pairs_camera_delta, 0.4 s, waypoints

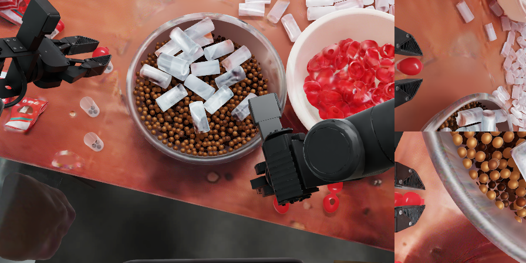R 152 100 849, 7 23 97, 97 -24 -1, 25. L -194 -154 869, 55 -26 79, 66 71 -23, 38. Camera 864, -3 -27 -96

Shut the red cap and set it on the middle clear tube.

R: position x=-18 y=-7 z=-51 rotation rx=+1.8 ry=+2.2 rz=+6.2 grip=-6 | L: position x=-12 y=+11 z=-57 rotation rx=+0.2 ry=-0.3 rz=-0.3 grip=+7
